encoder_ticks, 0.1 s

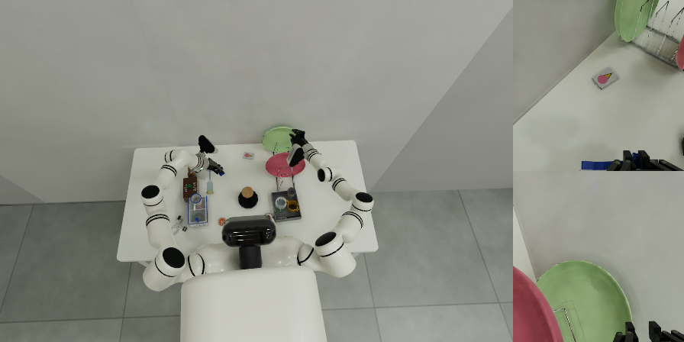R joints 40 83 43 55 -87 -5 -78, 630 -245 211, 89 27 -38, 46 -39 80, 20. L joints -67 -90 -40 -32 -110 51 229, 523 118 138, 29 -40 -87, -81 -58 0, 10. Camera -187 -10 1438, 46 -3 -89, -9 -100 -1
2498,2991,2541,2676,1063,1991,1166,20,1282,1024,1588,1683,791,2625,4656,10

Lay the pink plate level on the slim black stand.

2571,2935,2334,2758,1516,1842,961,21,1282,1024,1588,1683,791,2625,4656,0
